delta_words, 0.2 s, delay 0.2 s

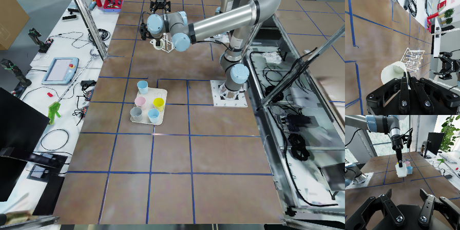R -70 588 1113, -6 55 -83, -99 9 14, 84. L -71 621 925, 0 71 71, 0 -71 71, 4. Camera 910, 3 88 48, 100 -4 0

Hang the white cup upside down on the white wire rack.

R left 8 up 2 near 20 tipnear 5 ccw 7 tipleft 6 L left 8 up 55 away 69 tipaway 16 close 4
